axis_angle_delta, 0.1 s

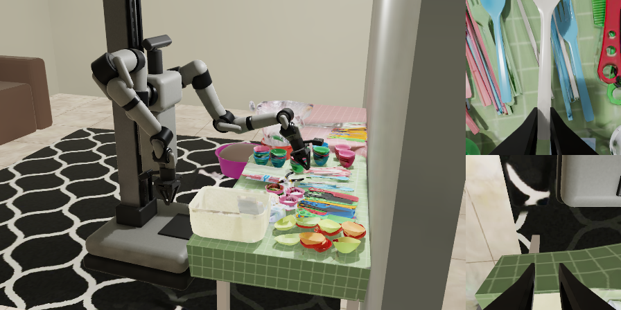R 168 -282 79, 0 -1 -100, 1 100 -1, 21. L 568 242 71, 44 -2 -90, -4 -100 1, 11. Camera 910 -1657 821, -32 88 -34, 94 34 0

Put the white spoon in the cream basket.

right position: 0.0 0.0 0.0; rotation: 0.15 -0.98 -0.14 0.1; gripper: 2.1
left position: -0.3 -0.2 0.5; rotation: 0.54 -0.53 -0.66 0.7; gripper: 0.5
